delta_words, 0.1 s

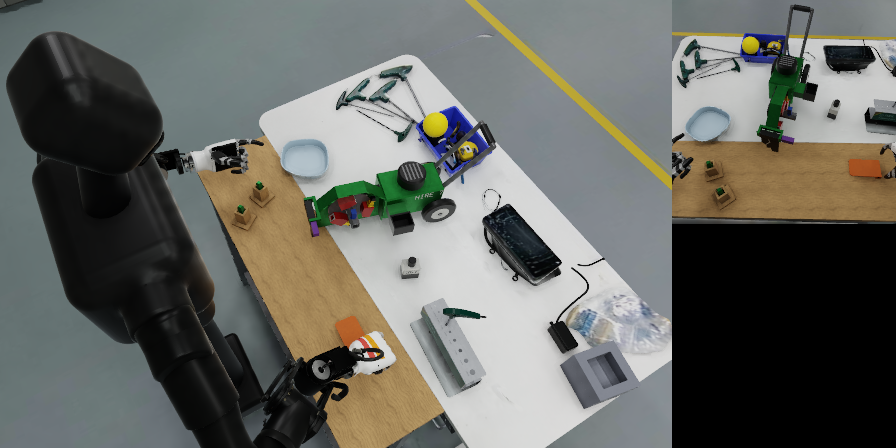R 64 1225 372, -20 87 45, 91 0 41, 67, tips -41 112 188, -39 193 200, -47 126 145, -65 132 133, -87 137 128. L -221 1104 854, 85 -46 -25, 44 36 82, 100, tips 32 75 190, 32 203 199, 41 119 149, 61 124 139, 84 127 136. Camera 1270, 0 86 50, 100 0 0

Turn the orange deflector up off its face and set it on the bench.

R left 5 down 9 away 5 tipaway 0 open 6t500500500i500500500
